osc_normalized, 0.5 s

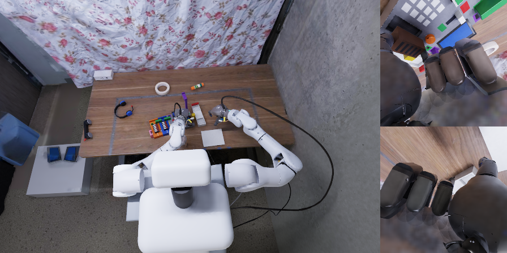R 495 -206 94, 4 1 -100, -97 -23 -4, 58, tips -52 -121 239, -52 -191 243, -20 -140 138, -1 -142 133, 16 -149 128. L 523 -32 63, 4 -3 -100, 95 30 3, 48, tips -89 134 214, -90 197 219, -43 152 124, -25 150 119, -8 162 112. Camera -192 -21 1305, 47 -1 -88, -6 -100 -1

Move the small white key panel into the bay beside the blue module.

[0.000, 0.000, 0.000, 0.000, 0.000, 0.000, -0.29, 0.000, 0.000, 0.000, 0.000, 0.000, 0.000, 0.000, 0.000, 0.000, 0.000, 0.000, 0.000, 0.000, 0.000, 0.000, -0.028, 0.005, -0.054, -0.075, -0.091, -0.014, 1.00, 0.000, 0.000, 0.000, 0.000, 0.000, 0.000, 0.000, 0.000, 0.000, 0.000, 0.000, 0.000, 0.000, 0.000, 0.000]
